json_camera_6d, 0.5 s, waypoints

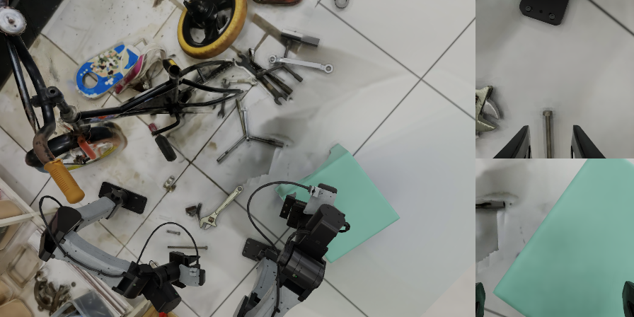R 198 117 781, 28 -42 86, 94 30 -16, 98. L -139 349 995, 62 -1 78, 1 100 1, 29. Camera 1096, -16 0 -99
{"right": {"position": [0.198, 0.117, 0.781], "rotation": [0.195, -0.857, -0.477, 0.939, 0.303, -0.161], "gripper": 0.098}, "left": {"position": [-0.139, 0.349, 0.995], "rotation": [0.785, -0.002, -0.620, 0.009, 1.000, 0.007], "gripper": 0.029}}

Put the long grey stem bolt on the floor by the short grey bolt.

{"right": {"position": [0.198, 0.117, 0.780], "rotation": [0.194, -0.857, -0.478, 0.939, 0.303, -0.161], "gripper": 0.098}, "left": {"position": [-0.139, 0.349, 0.993], "rotation": [0.782, -0.001, -0.624, 0.009, 1.000, 0.009], "gripper": 0.029}}
